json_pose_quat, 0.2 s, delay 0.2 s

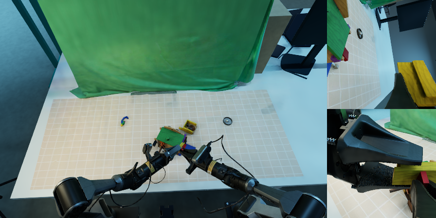R 223 -44 192, 59 77 -26, 78 -62 -7, 5. L 230 -11 202, 59 -79 -13, -10 -23 97, 45. Camera -112 33 1027, 56 0 -83, -2 -100 -2
{"right": {"position": [0.223, -0.044, 0.192], "rotation": [0.287, -0.725, -0.326, -0.534], "gripper": 0.005}, "left": {"position": [0.230, -0.011, 0.202], "rotation": [0.599, 0.735, 0.156, 0.277], "gripper": 0.045}}

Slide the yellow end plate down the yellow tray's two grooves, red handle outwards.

{"right": {"gripper": 0.000}, "left": {"position": [0.251, 0.016, 0.207], "rotation": [0.566, 0.755, 0.156, 0.293]}}
